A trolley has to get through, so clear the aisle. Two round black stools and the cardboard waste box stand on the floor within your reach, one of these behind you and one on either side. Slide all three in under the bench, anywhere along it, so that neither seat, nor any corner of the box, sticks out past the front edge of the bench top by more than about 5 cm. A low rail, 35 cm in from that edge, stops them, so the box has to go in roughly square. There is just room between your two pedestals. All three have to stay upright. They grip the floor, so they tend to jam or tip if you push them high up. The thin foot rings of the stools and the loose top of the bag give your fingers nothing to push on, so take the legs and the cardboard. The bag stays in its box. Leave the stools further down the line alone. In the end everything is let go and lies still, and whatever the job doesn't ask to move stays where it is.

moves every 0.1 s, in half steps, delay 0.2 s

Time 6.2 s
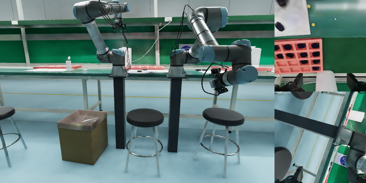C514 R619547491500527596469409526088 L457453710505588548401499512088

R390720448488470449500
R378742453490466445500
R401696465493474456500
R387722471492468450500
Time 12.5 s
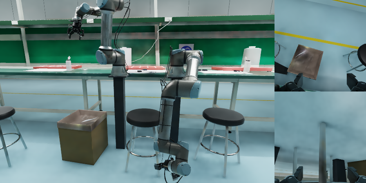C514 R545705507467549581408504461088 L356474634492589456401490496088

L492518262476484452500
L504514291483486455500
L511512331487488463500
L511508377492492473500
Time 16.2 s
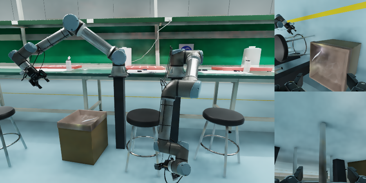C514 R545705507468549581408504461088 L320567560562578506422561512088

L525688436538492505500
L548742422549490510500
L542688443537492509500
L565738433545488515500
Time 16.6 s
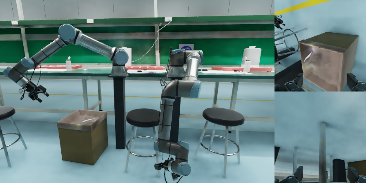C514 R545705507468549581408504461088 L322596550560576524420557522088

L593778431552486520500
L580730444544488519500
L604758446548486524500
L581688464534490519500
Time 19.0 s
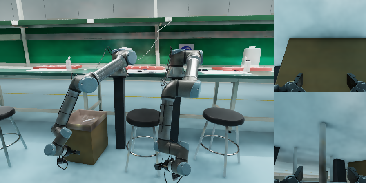C514 R545705507468549581408504461088 L374702538518559578403499523088

hold
hold
R497506510502500500464 L500508506
R494510521502500500464 L503516514
R492514531502500500465 L504524522
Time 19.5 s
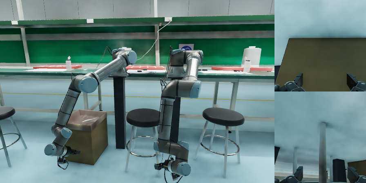C514 R545705507468549581408504461088 L374702538518559579403500523088

R488514531 L504528524
R488516533502500500472 L504528526
R488518531502500500488 L504526526
R488520529 L504524526502500498500
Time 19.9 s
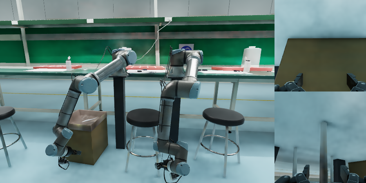C514 R544707510468549581408504461058 L375704541518559579403500523088

R490520525 L504522524
R490518523 L504520522
R489516519 L502518520
R491516517 L502514520
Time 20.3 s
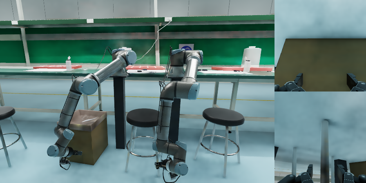C514 R543709514468548582408505461052 L375707543518559579403500523088

R491514515 L501512518
R493514513500500502500 L501508516
R493512511 L503508516
R493512509 L505506516
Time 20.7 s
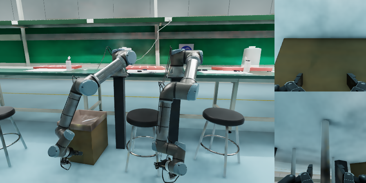C514 R542711516468548582408505461052 L375709546518558579403500523088

R493510509 L503506514
R492510507 L503506514
R494508506 L503504512
R494508506 L501504510
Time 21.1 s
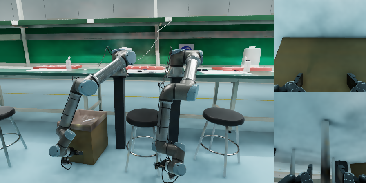C514 R542712517468548582408504461052 L376710548518558579403500523088

R494506504 L501504510
R494506504502500500500 L501502508
R494506504 L501502508
R494506504 L501502508
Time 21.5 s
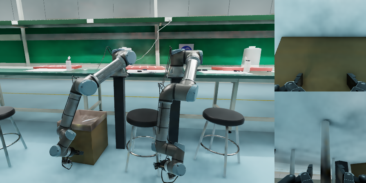C514 R541713518468548582408504461052 L376710549518558579403500523088

R496506504 L500502506
R496506504 L500502506
R496504504 L498502504
R496502502500500500460
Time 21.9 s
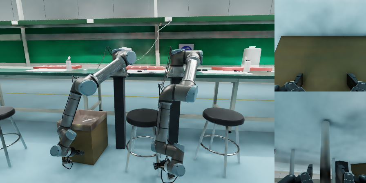C514 R541714519468547582408505462052 L377711550519558579403500523088

R496500500500500500460
R496496500500500500460
R498494500
R498494500500500502460
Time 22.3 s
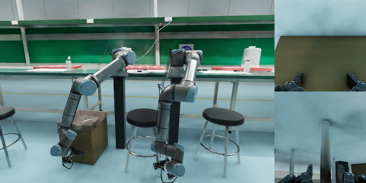C514 R541714519468547582408505462049 L377711551518558579403500523088

R498494496500500502471
R498494496500500500479
R498496496500500500479
R498496496500500500479
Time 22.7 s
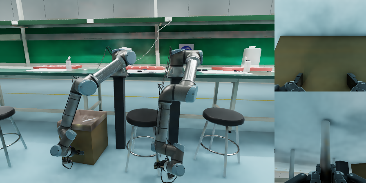C514 R541714520468547582408505462021 L377711551519558579403500523088

R498496496
R498496496
R498496496
R498498496
R498498496
R498498496
R498498496
R498494496 L502500506
R498490498496500498490 L503498512
R498482502494500496490 L506498524
R498474504492498495490 L505498534502498500500
R499468508490498495490 L505496540
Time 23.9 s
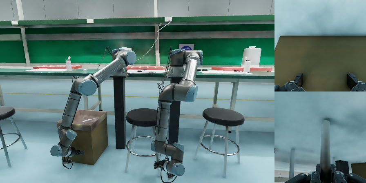C514 R541713520468547582408505462022 L377711551519558579403500523088

R501466510490498495490 L506498546
R505468512490496495490 L506496548504498500500
R511472511492494495490 L506496548
R517482513494494496490 L506496550
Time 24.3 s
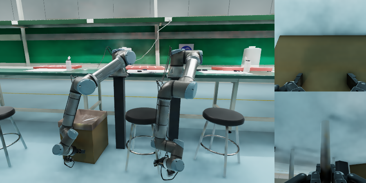C514 R540710521469551580408505461021 L378711556518558580402500522088

R523488512496492498490 L506498548504500500500
R527494512498490498490 L506498550
R529498514500490500490 L506498550504500500500
R529500514500490500490 L506498550
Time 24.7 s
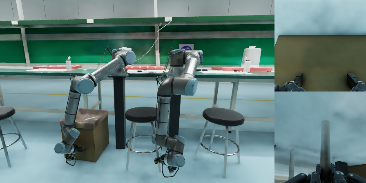C514 R542707522468553578409506459021 L378711561518557580402500521088

R525500514500490500490 L506496548504498498500
R525500514500490500490 L506496548
R525500516500488500490 L506496548
R525500516500488500490 L506498548504498500500
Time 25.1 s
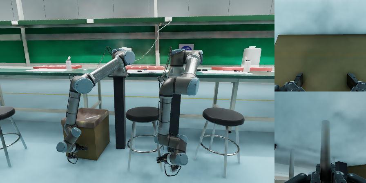C514 R545707524464553577411506455021 L379711567518556581402500521088

R525500516500488500490 L506498546
R523500516500488502490 L504498548
R523500516500490502490 L506498548504500500500
R523500518500490502490 L506498550
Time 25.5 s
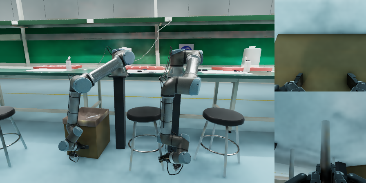C514 R549707526461553575413506451021 L380711573517554582402500520088

R521500518500490500490 L506498548504498500500
R522500520500490500490 L506498548
R522500522500488500490 L508498550
R522500522500488500490 L508498550504498498500
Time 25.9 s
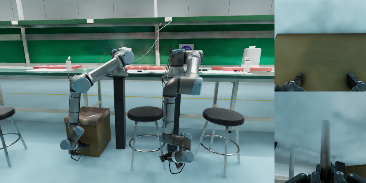C514 R551707528458553573415506447021 L381711578517553583402500520088

R522500522500488500490 L510498549
R520502523500488502490 L510498549
R520502523500488502490 L510500551504500498500
R520502525500488502490 L512500551
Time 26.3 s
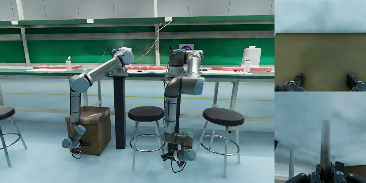C514 R554707531455553571418506443022 L381711584516552584402500519088

R520502527502490500490 L510500549504500500500
R518502531502490500490 L510500549504498500500
R518502531502490500490 L510500551
R519502533502488500490 L510500551504498498500
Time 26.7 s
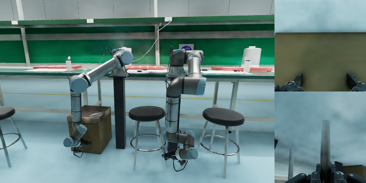C514 R556707533451553569420505440021 L382711590516551584402500519088

R519502533502488500490 L510500549
R517502535502488502490 L510500549504498498500
R517502535502488502490 L510500549
R515502535500490502490 L512500551504498500500
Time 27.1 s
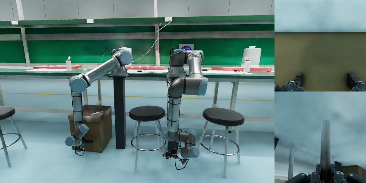C514 R558707536448553567423506436021 L383711595516550585402500519088

R515502533500490500490 L510500549
R513502535500490500490 L512500549504498500500
R513504535502490500490 L510500549
R500500500500500500490 L500500500500500500500
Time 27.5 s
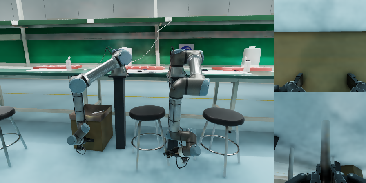C514 R560707539445553565426505433021 L383711601515549586402500518088

R500500500500500500490
R498500496 L501500490
R498500496 L501500488
L499500490
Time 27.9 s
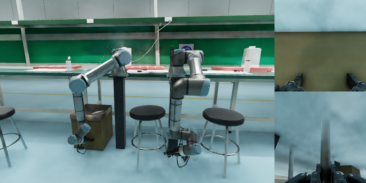C514 R561707541444553564427506432021 L384711602515549586402500518088

L498498494
L498498496
L496498496
L496498498
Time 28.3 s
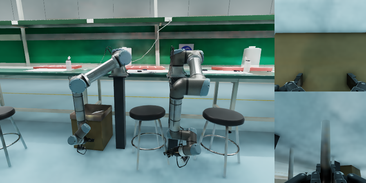C514 R560707540444553564427506432021 L384711601515549586402500518088

hold
hold
hold
hold
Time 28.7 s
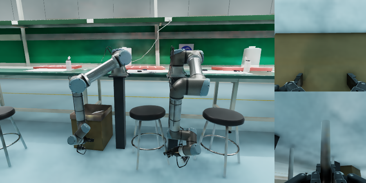C514 R560707540444553564427505432021 L384711601515549586402500518088

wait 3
R502500504 L502500504
R502500504 L502500504
R504500506500498500490 L502500506
R505500510 L503500508
R507500515500494500490 L503500514
R508500519502494500490 L505500518
R508500525502492500490 L506500524502498500500
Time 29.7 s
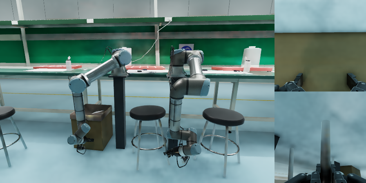C514 R561707540444553564427505432021 L383711601515549586402499518088

R508500529502490502490 L508502527
R508500531502490502490 L511502535
R508500531502490502490 L511502541504498498500
R506500528502492500490 L511502539
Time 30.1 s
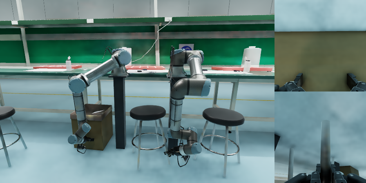C514 R562707542443553562429505430021 L383710604515549586402499517088

R504500528502492500490 L511502541
R504500528502492500490 L511502543504500498500
R504498526502492500490 L511500539
R504498528502492502490 L511500541
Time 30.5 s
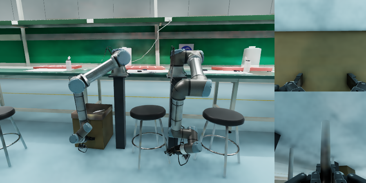C514 R563707545440553560431505428021 L384711608514548587401499517088

R500500500500500500490 L500500500500500500500
R500500500 L500500500
L500500494
L500500494
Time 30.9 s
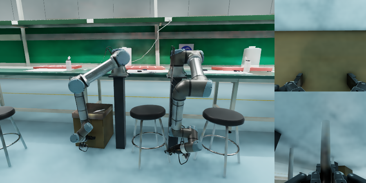C514 R563707547439553559433505426021 L384710611514547587401499517088

L500500494
L498500496
L498500496
L498500496
